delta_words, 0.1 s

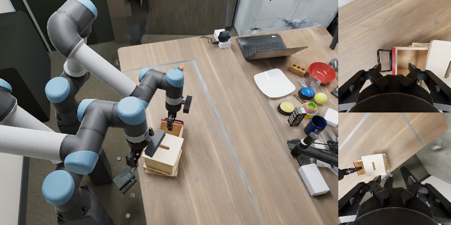R -100 899 449, 2 100 1, -46 2 -89, 85. L 13 1122 734, -4 99 -15, -23 -15 -96, 85. Camera 1220, 0 82 58, 100 0 0

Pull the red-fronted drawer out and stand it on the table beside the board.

R right 0 L down 1 tipaway 0 close 4
